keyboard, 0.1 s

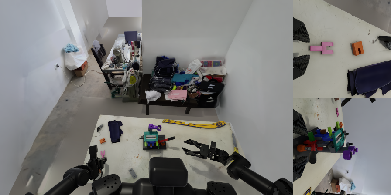R 275 1014 392, -87 28 42, 44 1 90, 43. L -320 1123 327, -10 86 50, 98 0 19, 27. Camera 1182, 1 77 63, 100 -1 0

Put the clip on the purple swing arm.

L> a1 f9 w4 z2
